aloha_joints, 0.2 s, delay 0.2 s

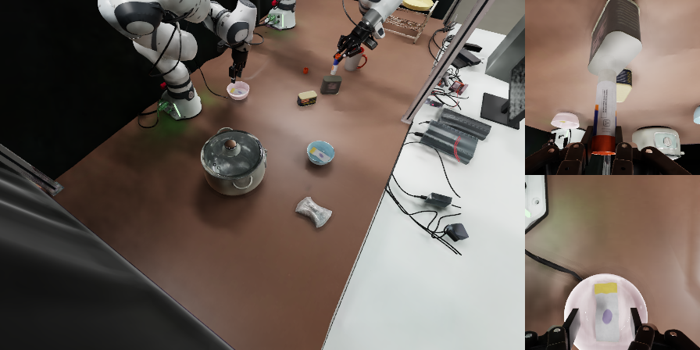R joints -69 42 111 -165 -41 125 -106, 152 -288 103, -20 -9 -98, -12 99 -6, 57. L joints -33 46 5 -71 -56 105 -69, 563 6 194, -36 -66 -66, 88 -47 -2, 26. Camera 836 -1125 857, -29 46 -84, 85 53 0
[-0.572, 0.808, 0.089, -1.241, -0.971, 1.841, -1.210, 0.29, -1.213, 0.727, 1.929, -2.873, -0.707, 2.189, -1.848, 0.65]

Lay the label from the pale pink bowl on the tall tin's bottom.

[-0.568, 0.822, 0.082, -1.224, -0.969, 1.848, -1.214, 0.00, -1.174, 0.692, 1.841, -2.888, -0.768, 2.285, -1.875, 0.65]
